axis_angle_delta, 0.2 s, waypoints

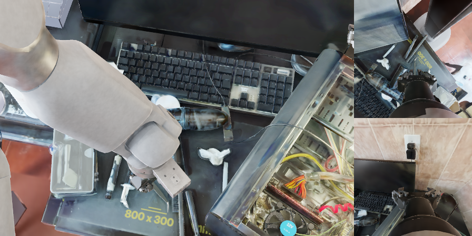R 653 -216 290, 78 11 -61, 15 -99 1, 102. L 336 151 41, 0 0 -100, -78 63 0, 21. Camera 98 54 975, 40 8 -91, 20 -98 0

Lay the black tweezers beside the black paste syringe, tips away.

left position: 0.1 0.0 -2.0; rotation: 0.43 -0.18 0.88 0.6; gripper: 2.0
